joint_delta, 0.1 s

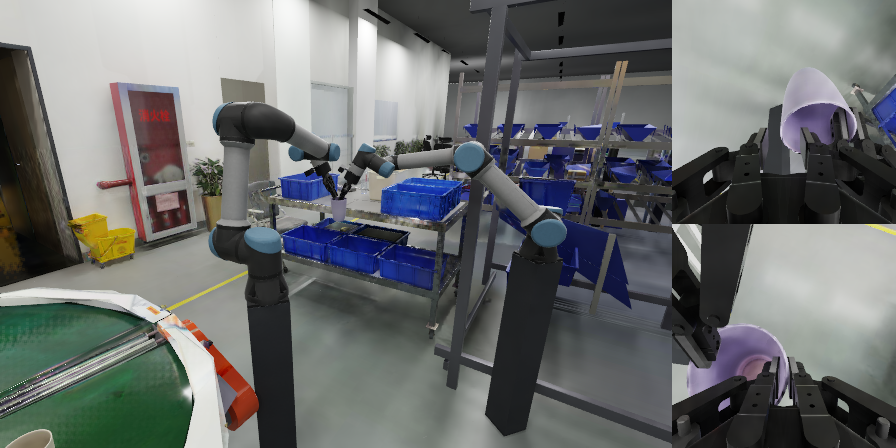R joints -133 -41 50 -126 -81 -16, 501 176 268, 20 42 -89, 90 -43 0, 8. L joints -224 -79 98 -117 -113 -110, 444 224 313, -18 -38 -91, 91 -42 0, 30. Camera -1053 665 646, 91 -27 -30, -29 -96 0

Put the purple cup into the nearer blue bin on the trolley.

R500500500500500500492 L501498499501500500501
